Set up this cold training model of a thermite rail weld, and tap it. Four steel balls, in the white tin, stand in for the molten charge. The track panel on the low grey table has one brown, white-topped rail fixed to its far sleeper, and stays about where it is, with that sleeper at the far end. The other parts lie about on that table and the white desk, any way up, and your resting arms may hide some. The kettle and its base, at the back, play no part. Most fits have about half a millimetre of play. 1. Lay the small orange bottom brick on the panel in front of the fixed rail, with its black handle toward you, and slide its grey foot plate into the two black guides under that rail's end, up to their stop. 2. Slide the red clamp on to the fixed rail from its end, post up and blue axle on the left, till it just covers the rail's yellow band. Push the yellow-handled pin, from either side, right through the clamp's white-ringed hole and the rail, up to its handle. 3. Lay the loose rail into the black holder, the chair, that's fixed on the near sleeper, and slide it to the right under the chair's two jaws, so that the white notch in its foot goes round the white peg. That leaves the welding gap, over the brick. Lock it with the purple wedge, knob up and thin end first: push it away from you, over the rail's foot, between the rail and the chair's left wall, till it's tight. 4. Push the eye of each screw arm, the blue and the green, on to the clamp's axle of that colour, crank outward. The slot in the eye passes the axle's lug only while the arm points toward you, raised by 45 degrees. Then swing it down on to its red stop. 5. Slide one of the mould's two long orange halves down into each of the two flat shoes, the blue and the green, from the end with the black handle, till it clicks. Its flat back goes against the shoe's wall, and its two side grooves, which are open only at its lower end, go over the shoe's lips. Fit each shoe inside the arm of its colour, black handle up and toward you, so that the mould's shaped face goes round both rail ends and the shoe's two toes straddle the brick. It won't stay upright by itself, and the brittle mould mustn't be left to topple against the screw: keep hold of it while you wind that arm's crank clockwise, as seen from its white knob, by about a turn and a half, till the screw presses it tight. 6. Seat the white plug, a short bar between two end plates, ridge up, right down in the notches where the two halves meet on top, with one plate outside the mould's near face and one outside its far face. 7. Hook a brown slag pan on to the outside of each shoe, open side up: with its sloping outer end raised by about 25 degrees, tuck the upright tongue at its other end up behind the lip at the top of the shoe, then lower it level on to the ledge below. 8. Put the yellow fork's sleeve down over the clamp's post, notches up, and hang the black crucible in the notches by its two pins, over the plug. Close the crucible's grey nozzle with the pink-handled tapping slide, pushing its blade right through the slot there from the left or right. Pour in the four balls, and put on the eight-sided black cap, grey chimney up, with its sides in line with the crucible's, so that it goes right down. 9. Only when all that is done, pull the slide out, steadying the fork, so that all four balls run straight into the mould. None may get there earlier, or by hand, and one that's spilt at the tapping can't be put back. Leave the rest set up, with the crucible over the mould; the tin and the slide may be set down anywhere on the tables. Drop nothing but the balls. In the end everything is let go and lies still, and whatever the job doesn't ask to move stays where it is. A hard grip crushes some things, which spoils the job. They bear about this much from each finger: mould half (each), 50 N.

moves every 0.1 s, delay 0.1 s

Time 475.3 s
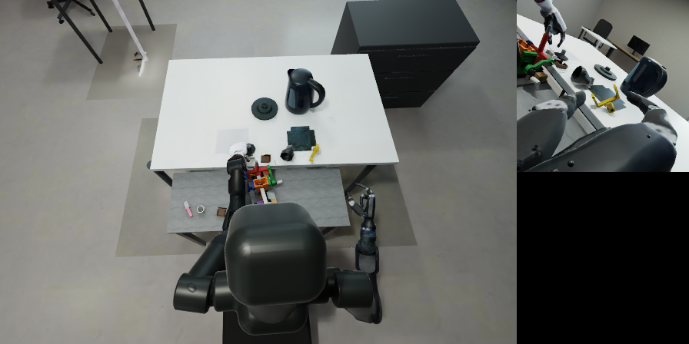C567 R591735330433501574563448558044e594754221 L481761385526597503490500600031e472742295

hold
L507504502
L514508503
L518512502
L517512502500499500500
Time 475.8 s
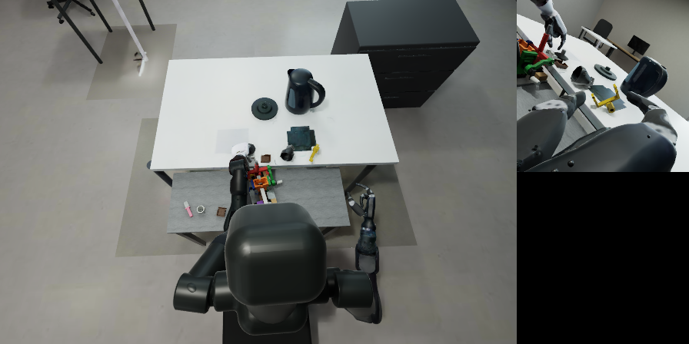C567 R591735330433502574563448558044e593754221 L483763386526596502490500600031e473742295

L512515501
L508518499499500499500
L504516499
L502514499
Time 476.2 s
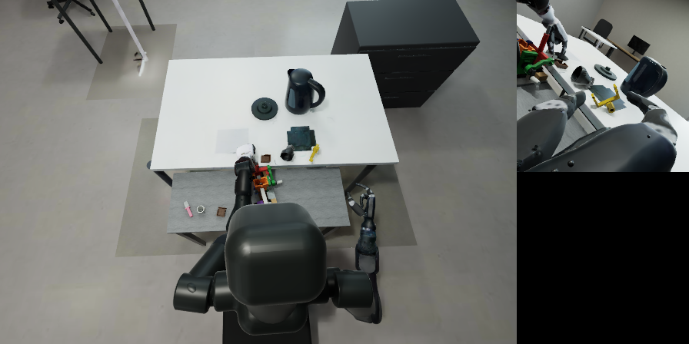C567 R591735330433502574563448558044e593754221 L488769387527596503490500599031e475742294

L501507500
L500501499
L499501500500499500467
L498504501500500500467
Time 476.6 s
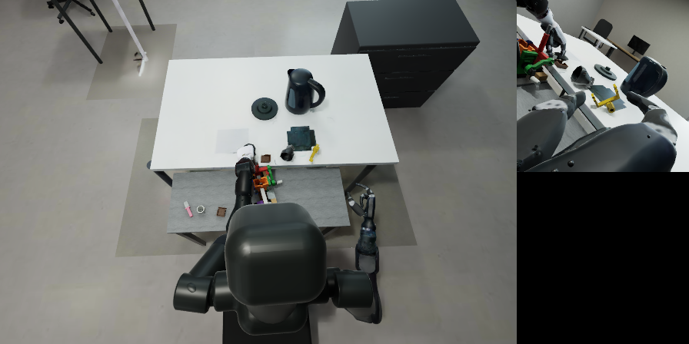C567 R591735330433502574563448558044e593754221 L489772387527596502490500599026e475742294

L498503500500500500485
L498503500500500500485e504499499
L498503499499500500485e504499499
L500503499
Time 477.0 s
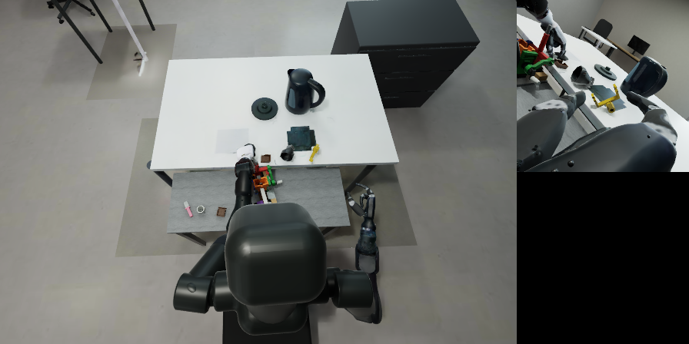C567 R591735330433502574563448558044e593754221 L488772387527596504490499599021e476742294

L500497499499500501490
L499492500
L498488501
L497485501
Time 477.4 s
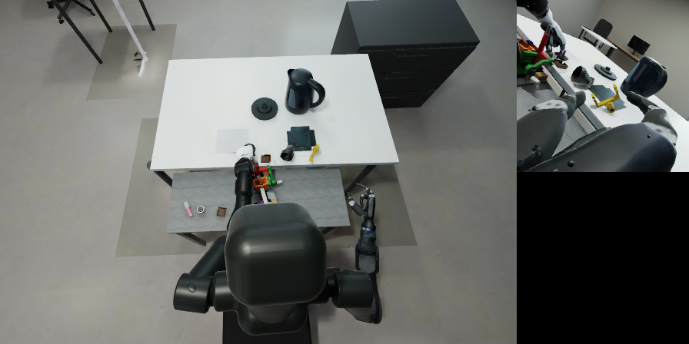C567 R591735330433502574563448558044e593754221 L488772387527596502490501599021e476742294

L495480502
L494477503
L496483504
L498490504
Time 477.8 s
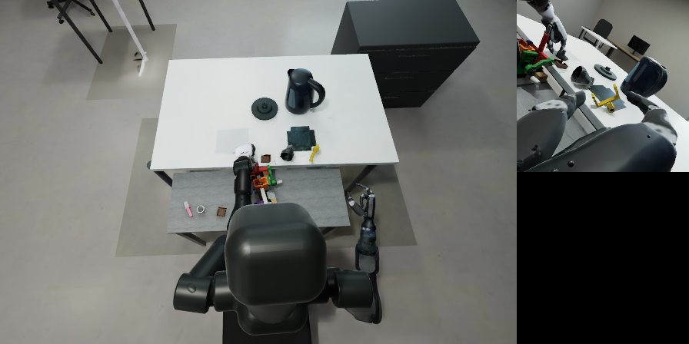C567 R591735330433502574563448558044e593754221 L487766386527596501489502599021e476741294

L498496502
L498497502
L498497502
L498497501
L499498501
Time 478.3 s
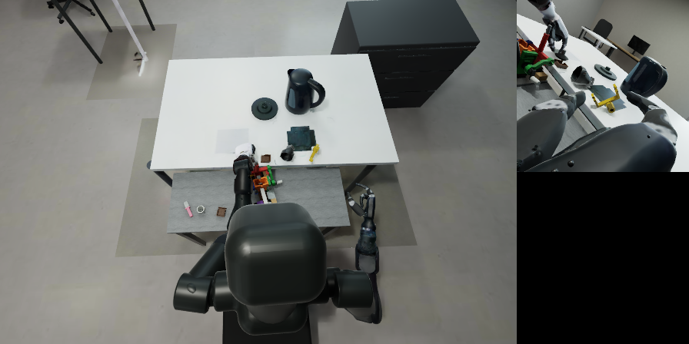C567 R591735330433502574563448558044e593754221 L487765387527596502490501599021e476741295

hold
hold
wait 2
L494501503506502494490
R500499500 L488501506511503489490
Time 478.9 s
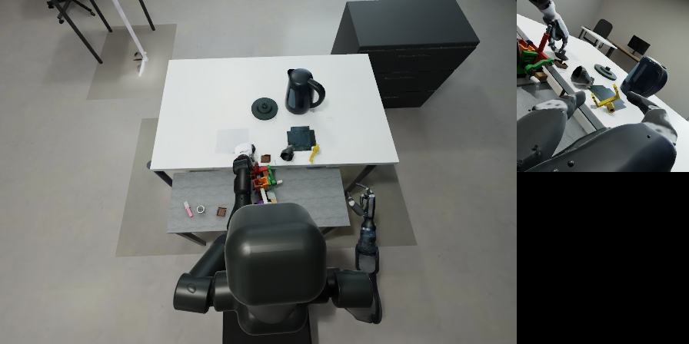C567 R591735330433502574563448558044e593754221 L488764387528596504491499600021e476741294

L480504503512502487490
L478506499510502487490
L483503495511503486490
Re494504502 L486501493511503486490e476520483
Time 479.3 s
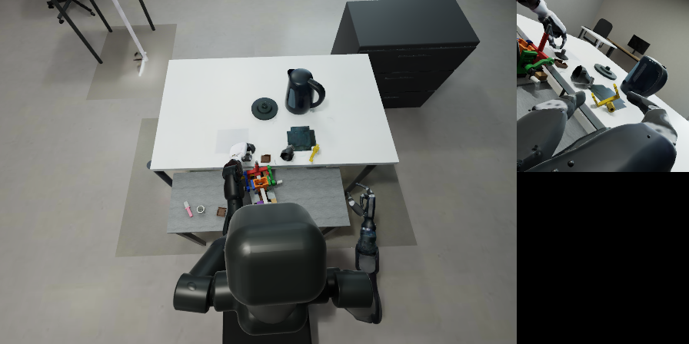C567 R591735330433502574563448558044e593754221 L484762388545588518496482598021e470747290

Re492504502 L488501489510503486490e475521481
L489502486510504488490
L492500484510504487490
L494499482510503486490
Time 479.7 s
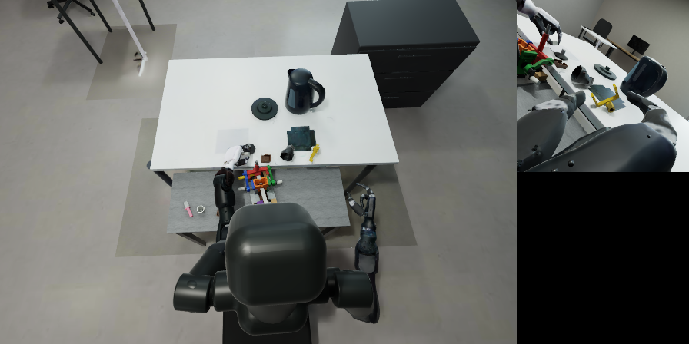C567 R591735330433502574563448558044e592755221 L481759385562573528497466594021e463753284

L492498481509502485490e480516477
L492498479509502484490e476516476
R490501502500499497500 L490501477508502487490
R481503505501497494500e488507507 L492500475508502486490
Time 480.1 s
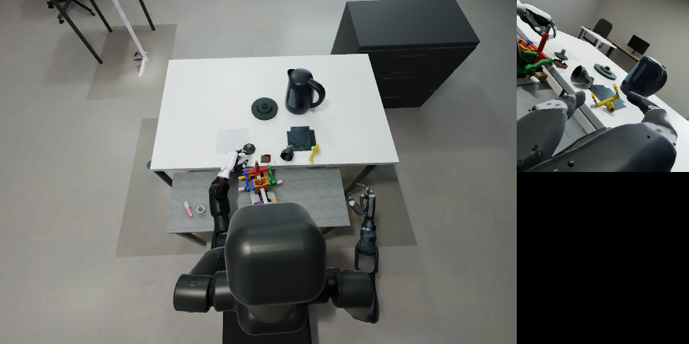C567 R590736330433503574562447558044e591755222 L479755378577552536492452588021e457759276

R471502506504496492500e484509510 L491499476507501485490
R464501507506495492500 L488499477506500485490e482511477
R470501506505495494500 L490502482503500489490e478509481
R471501506505495494527 L491507480502501492490
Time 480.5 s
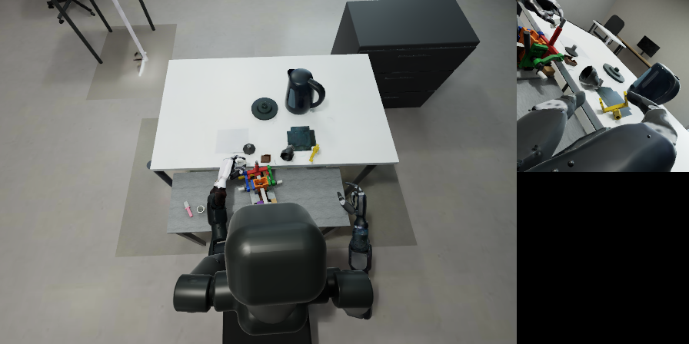C567 R579737331429508570551438559044e587758224 L476752370587531539483444581021e454762268

R467501506506495492527 L491503478503500489490
R466500506506495493515 L490502478503499489490
R465500507507494493500 L490505475501500490490e467506476
R464500508507494493500e500502514 L491505472500501489490e466505474
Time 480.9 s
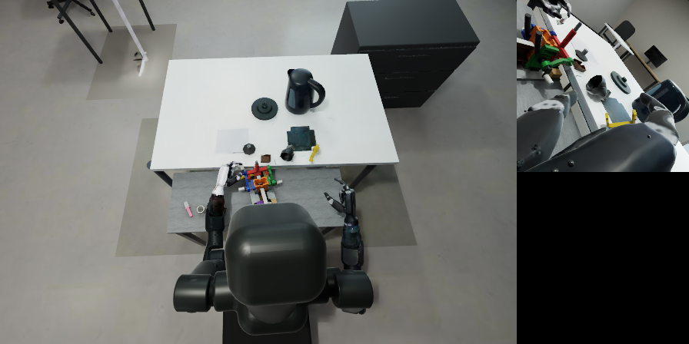C567 R567738333426511566540428557067e583760228 L473751362590514541474443578021e448765261

R464499508507494493500e513498515 L493505472499501490490
R463499507507493492500 L497504477497500490490
R465499508507492491500 L499499482496498489490e495503479
R466499509507492492500e523493525 L499497486495498488490e499503481
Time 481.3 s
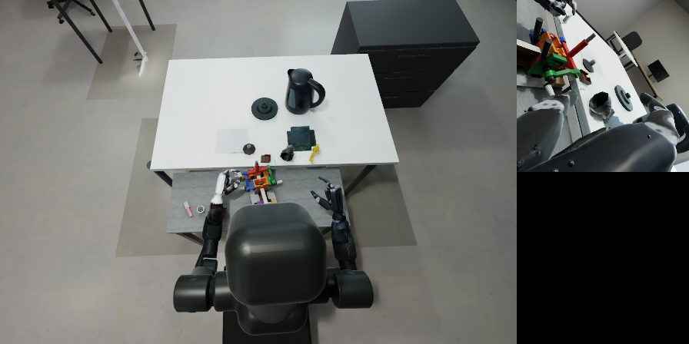C567 R552738335422512562528419552067e585760233 L470751354591500541465448578021e440766253

R464499509507492491500e519494527 L501498488494499489490
R464499509506492490500 L499498491494497488490
R465498509506492492500 L499497492494497488490
R465498508506493492500 L500497494493497488490
